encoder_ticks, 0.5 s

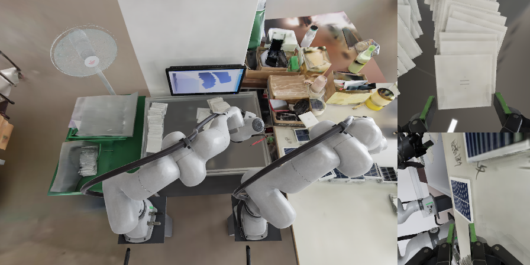R joints -56 38 -11 -99 26 77 -71, 264 -641 107, 1 88 -48, -8 -48 -87, 25. L joints -69 54 18 -81 17 138 -100, 490 -272 20, 42 15 -90, 48 -87 8, 91. Camera -166 -30 1246, 46 0 -89, -2 -100 -1
1411,2485,1920,925,2349,2920,1239,25,1264,2659,2249,1123,2247,3615,915,91

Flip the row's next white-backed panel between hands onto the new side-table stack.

1435,2440,1911,937,2357,2862,1412,25,1265,2670,2249,1136,2244,3603,913,91
